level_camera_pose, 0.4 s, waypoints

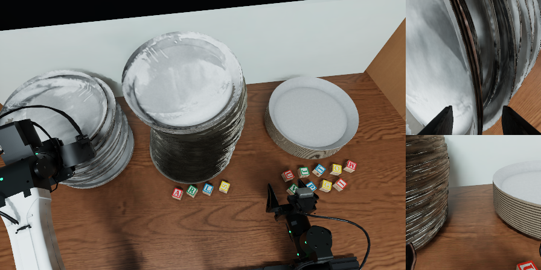R 226 737 214, -17 8 98, 98 6 16, 92. L -390 613 260, -26 82 51, 34 57 -75, 39. Camera 912, -2 89 46, 100 2 0
R556684303483508598598506516092 L403653315474582551534557425039

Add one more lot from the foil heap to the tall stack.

L402654315474582551533558425040
